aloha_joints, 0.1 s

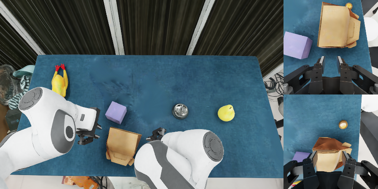R joints 19 -16 20 -164 69 156 32, 308 -5 141, 8 44 -89, -98 19 0, 52. L joints -12 -14 12 -160 -23 141 68, 361 201 143, -4 -29 -96, -99 11 1, 27. Camera 215 13 890, 38 2 -92, 4 -100 0
[-0.208, -0.251, 0.203, -2.787, -0.393, 2.460, 1.194, 0.31, 0.328, -0.271, 0.346, -2.868, 1.202, 2.726, 0.556, 0.61]

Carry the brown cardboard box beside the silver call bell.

[-0.230, -0.205, 0.215, -2.792, -0.453, 2.516, 1.252, 0.32, 0.349, -0.189, 0.362, -2.832, 1.298, 2.813, 0.531, 0.61]
